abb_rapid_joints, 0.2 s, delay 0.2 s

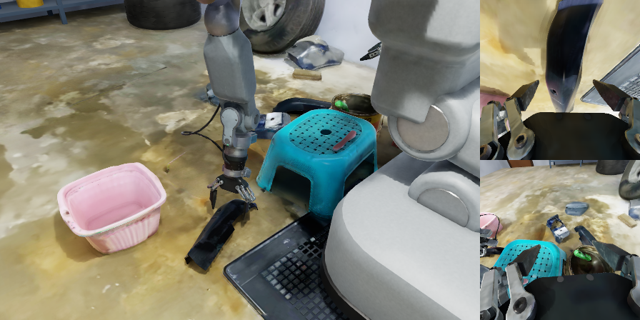R joints -124 61 65 136 34 -28 -21, 312 -308 379, 77 25 -59, 30 -95 -2, 99. L joints -19 -77 134 -81 -96 33 0, 307 285 45, -15 29 -95, -94 -35 4, 101. Camera -265 746 778, 61 -54 -59, -66 -75 0
T_ROB_R: MoveAbsJ [-123.6,61.2,65.4,135.8,34.0,-27.5,-21.4], vmax, fine, tool0;
T_ROB_R: g_MoveTo 98.9;
T_ROB_L: MoveAbsJ [-18.6,-77.0,134.2,-81.0,-95.9,32.6,0.2], vmax, fine, tool0;
T_ROB_L: g_MoveTo 101.1;

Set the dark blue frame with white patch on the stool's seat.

T_ROB_R: MoveAbsJ [-116.3,52.6,56.3,133.5,36.7,-32.1,-12.4], vmax, fine, tool0;
T_ROB_R: g_MoveTo 93.3;
T_ROB_L: MoveAbsJ [-28.3,-75.9,133.6,-90.7,-97.6,35.4,-0.6], vmax, fine, tool0;
T_ROB_L: g_MoveTo 101.3;
